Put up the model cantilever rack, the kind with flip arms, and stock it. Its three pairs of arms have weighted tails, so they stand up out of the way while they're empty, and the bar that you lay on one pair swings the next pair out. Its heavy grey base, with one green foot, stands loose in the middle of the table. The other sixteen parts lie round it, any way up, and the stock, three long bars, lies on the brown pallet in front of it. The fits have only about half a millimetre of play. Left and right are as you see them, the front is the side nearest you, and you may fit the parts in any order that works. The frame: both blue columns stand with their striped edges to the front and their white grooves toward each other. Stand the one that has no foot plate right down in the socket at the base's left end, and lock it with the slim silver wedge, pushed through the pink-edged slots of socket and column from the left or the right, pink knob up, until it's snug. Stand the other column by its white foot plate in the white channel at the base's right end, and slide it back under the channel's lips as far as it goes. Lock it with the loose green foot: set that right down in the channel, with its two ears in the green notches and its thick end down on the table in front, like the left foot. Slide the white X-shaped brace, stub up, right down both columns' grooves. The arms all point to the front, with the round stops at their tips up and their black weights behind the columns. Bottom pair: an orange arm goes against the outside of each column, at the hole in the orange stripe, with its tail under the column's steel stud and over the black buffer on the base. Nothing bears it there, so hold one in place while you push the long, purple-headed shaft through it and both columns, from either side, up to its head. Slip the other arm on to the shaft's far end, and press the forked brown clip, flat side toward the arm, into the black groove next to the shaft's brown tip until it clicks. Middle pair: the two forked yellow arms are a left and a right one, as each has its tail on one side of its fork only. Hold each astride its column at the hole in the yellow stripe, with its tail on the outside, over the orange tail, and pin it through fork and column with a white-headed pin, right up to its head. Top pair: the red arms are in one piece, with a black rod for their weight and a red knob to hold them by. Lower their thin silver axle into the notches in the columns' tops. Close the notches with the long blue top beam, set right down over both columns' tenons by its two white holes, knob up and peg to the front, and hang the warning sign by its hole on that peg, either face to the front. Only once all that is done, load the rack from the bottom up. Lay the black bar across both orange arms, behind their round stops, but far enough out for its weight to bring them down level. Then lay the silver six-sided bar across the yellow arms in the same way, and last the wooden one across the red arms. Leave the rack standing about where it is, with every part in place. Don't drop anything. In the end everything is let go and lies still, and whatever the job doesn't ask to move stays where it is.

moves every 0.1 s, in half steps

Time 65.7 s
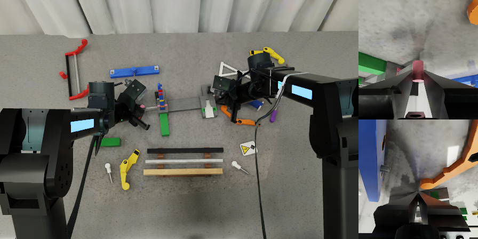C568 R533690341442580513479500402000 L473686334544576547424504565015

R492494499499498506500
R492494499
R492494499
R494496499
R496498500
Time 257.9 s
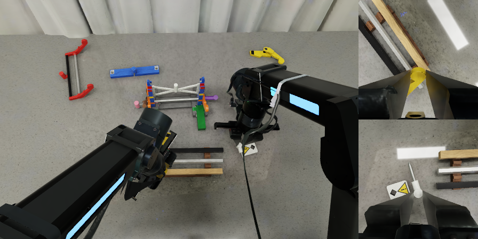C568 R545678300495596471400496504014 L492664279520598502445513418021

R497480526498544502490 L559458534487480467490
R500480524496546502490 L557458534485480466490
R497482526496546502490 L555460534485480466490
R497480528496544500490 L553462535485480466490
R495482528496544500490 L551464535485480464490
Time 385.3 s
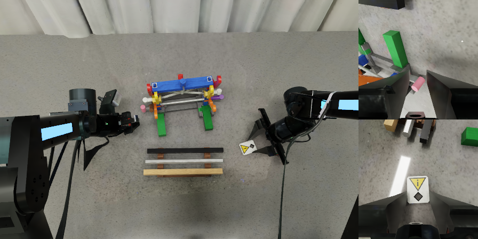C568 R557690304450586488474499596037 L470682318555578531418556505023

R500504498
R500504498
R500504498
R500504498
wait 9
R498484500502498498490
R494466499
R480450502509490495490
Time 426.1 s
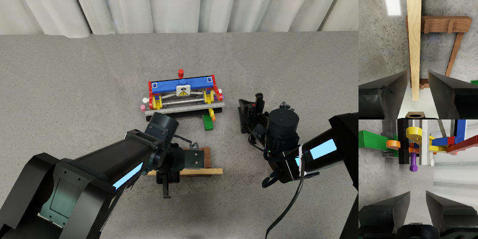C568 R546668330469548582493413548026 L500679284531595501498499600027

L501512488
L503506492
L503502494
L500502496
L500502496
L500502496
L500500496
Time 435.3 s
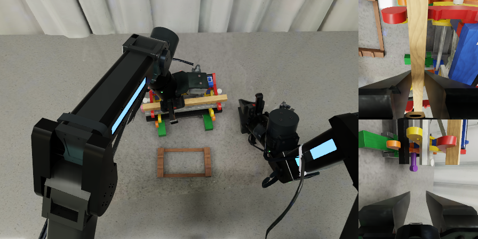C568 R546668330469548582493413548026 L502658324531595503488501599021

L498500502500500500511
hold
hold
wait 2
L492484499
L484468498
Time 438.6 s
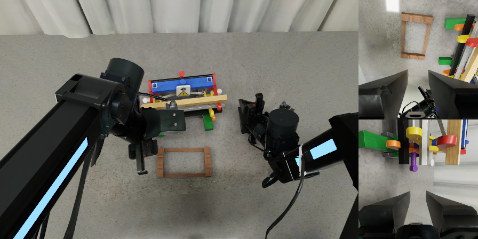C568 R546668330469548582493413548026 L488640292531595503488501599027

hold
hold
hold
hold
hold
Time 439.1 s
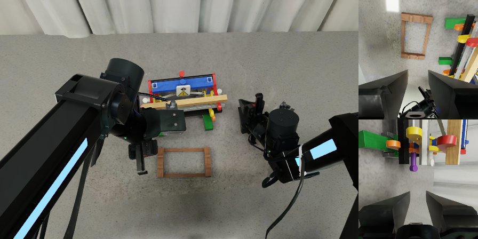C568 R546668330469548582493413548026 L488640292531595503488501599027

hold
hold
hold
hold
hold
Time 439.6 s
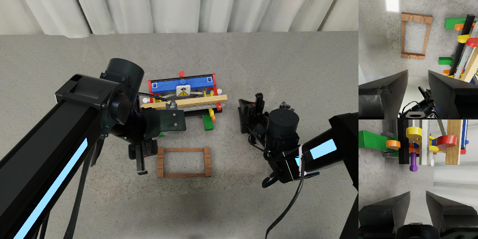C568 R546668330469548582493413548026 L488640292531595503488501599027

done
